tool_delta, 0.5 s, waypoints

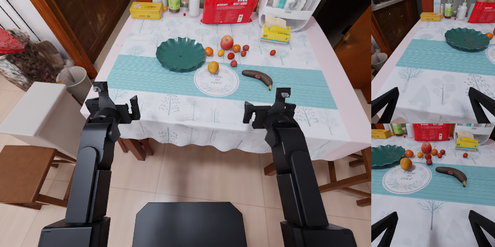R 256 447 334, 0 37 93, 100 -2 1, 99. L -213 428 341, -1 34 94, 100 0 1, 99. Base. Camera 568, 0 87 50, 100 0 0

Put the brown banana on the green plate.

R500500500500500500500 L500500500500500500499 B525500510
